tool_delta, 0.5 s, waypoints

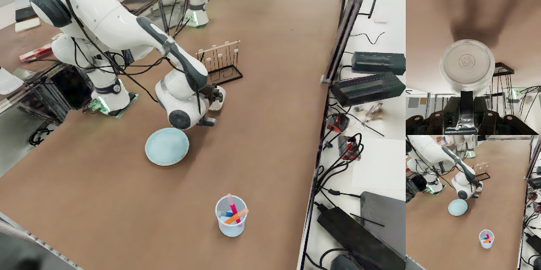R -24 611 789, 26 41 87, -96 1 29, 17. Camera 738, -8 75 66, 99 11 0

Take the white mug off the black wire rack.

R493494496500502501483
